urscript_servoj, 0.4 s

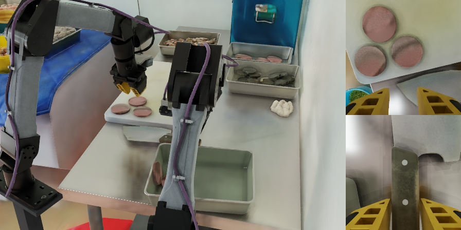R joints 22 130 101 -62 -25 -85, 373 -3 34, -17 38 -91, 95 30 -5, 28. L joints -6 107 86 -55 -4 -14, 405 196 115, 26 4 -97, 14 -99 -1, 26. Camera -421 -526 687, 70 49 -52, 57 -82 0
servoj([0.3816, 2.2668, 1.7628, -1.0749, -0.4287, -1.4761]) # right
rq_move(178) # right
servoj([-0.1117, 1.8633, 1.5095, -0.9639, -0.0706, -0.2393]) # left
rq_move(183) # left

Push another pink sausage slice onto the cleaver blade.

servoj([0.3973, 2.2983, 1.7793, -1.0335, -0.5042, -1.4807]) # right
rq_move(255) # right
rq_move(188) # left
